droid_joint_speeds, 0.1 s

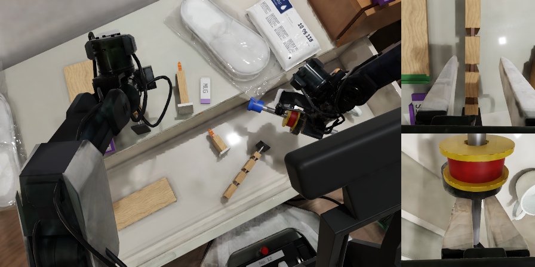R joints 24 114 -59 3 -12 -29, 307 -195 -11, 0 0 -100, 73 -68 0, 14. L joints -21 115 -105 13 17 -2, 538 168 108, 50 -6 -86, -13 -99 0, 44. Camera 251 119 762, 17 -7 -98, -40 -92 0

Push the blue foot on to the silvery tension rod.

[-0.05, 0.21, 0.06, -0.33, 0.04, -0.04, 1.00, 0.00, -0.04, 0.15, -0.17, 0.01, 0.00, 0.56]
